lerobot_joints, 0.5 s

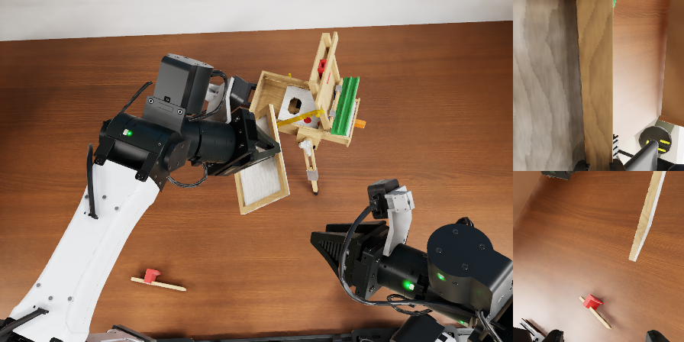R joints 42 38 60 -48 -12 37, 151 -68 333, 51 73 -45, 42 -67 -61, 34. L joints -24 88 89 -55 40 -43, 297 -3 301, 14 -78 -61, 1 -61 79, 9. Camera 27 32 896, 37 -2 -93, -5 -100 0
{"right_j1.pos": 41.8, "right_j2.pos": 38.5, "right_j3.pos": 59.7, "right_j4.pos": -48.4, "right_j5.pos": -12.1, "right_j6.pos": 37.4, "right_grip.pos": 36, "left_j1.pos": -23.9, "left_j2.pos": 87.9, "left_j3.pos": 89.4, "left_j4.pos": -54.9, "left_j5.pos": 40.4, "left_j6.pos": -43.1, "left_grip.pos": 10}

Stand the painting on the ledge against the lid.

{"right_j1.pos": 32.7, "right_j2.pos": 58.3, "right_j3.pos": 88.0, "right_j4.pos": -68.6, "right_j5.pos": -21.6, "right_j6.pos": 5.4, "right_grip.pos": 36, "left_j1.pos": -23.3, "left_j2.pos": 82.1, "left_j3.pos": 78.5, "left_j4.pos": -40.9, "left_j5.pos": 38.6, "left_j6.pos": -24.2, "left_grip.pos": 0}
